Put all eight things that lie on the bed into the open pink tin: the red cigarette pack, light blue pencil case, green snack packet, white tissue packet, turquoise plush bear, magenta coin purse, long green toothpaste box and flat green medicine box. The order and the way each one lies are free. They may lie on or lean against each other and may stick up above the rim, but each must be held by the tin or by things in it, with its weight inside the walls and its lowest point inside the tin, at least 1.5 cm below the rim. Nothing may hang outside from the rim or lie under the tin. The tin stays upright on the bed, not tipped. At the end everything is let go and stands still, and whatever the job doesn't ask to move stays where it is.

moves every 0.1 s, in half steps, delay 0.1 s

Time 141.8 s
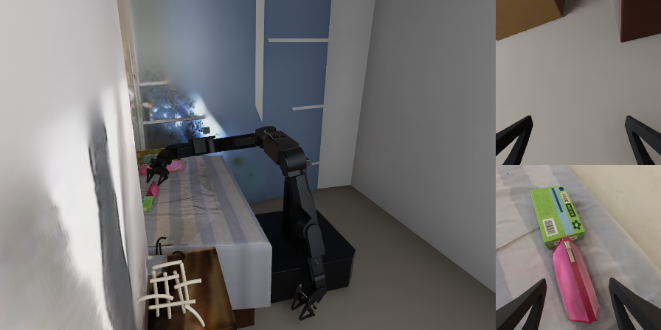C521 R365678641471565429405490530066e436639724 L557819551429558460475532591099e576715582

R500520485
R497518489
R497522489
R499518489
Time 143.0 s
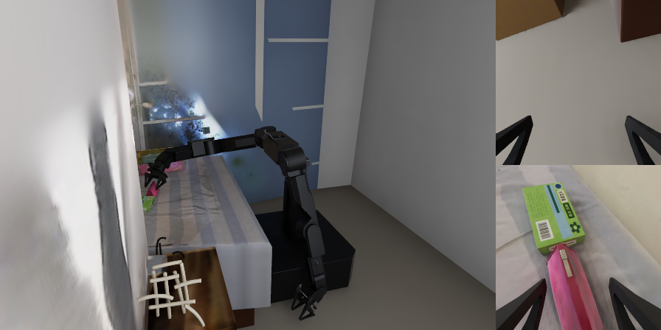C521 R363682637471565430405490530066e435640717 L557819551429558460475532591099e576715582

R504508495
R504508495
R504508495
R503508497
R503508497
R503508497
R503508497
R503508497
R503506497
R504504495
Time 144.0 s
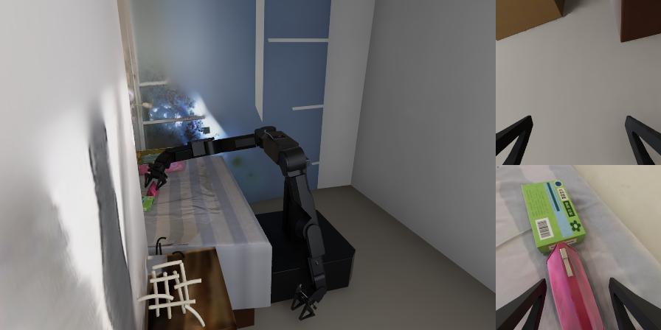C521 R363683637471566430405490530066e435640717 L557819551429558460475532591099e576715582

hold
hold
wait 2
R502502499500500500460
R500502500500502500460
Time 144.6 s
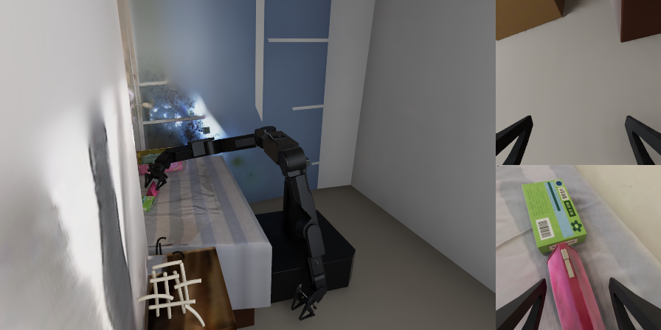C521 R363683636471566430405490530059e435640717 L557819551429558460475532591099e576715582

R502500499500500500460
R502500501500500500469
R501500502500500500481
R502500501500500500482
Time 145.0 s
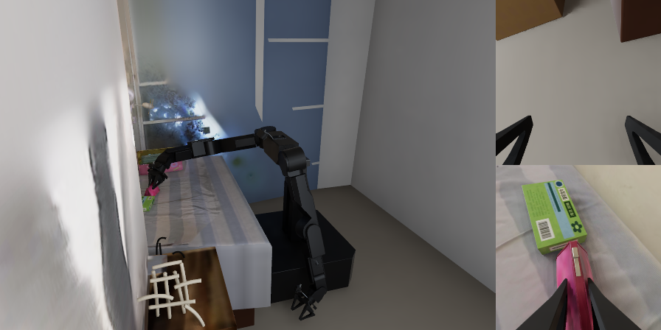C521 R364683636471566431405489530019e435640717 L557819551429558460475532591099e576715582

R501500502500500500482
hold
hold
hold
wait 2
